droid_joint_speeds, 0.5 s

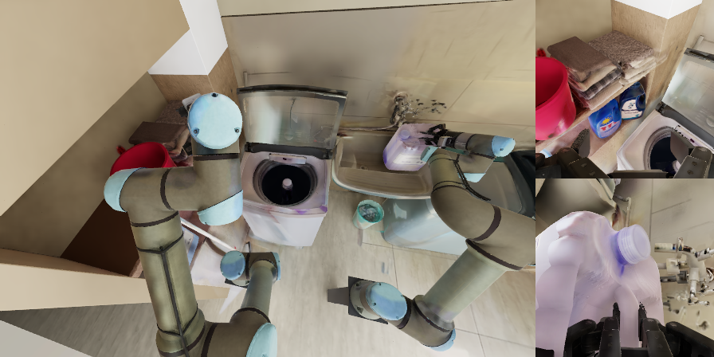R joints -110 -130 -73 -25 133 69, 809 -539 272, 70 48 -53, 56 9 82, 20. L joints -79 -58 -76 -97 114 155, 278 332 683, 50 50 -71, 71 -70 0, 88. Camera -57 42 1073, 50 20 -84, 21 -97 -10

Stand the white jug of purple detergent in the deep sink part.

[0.05, -0.30, 0.05, 0.16, -0.07, 0.02, 1.00, 0.00, 0.00, 0.00, 0.00, 0.00, 0.00, 0.00]
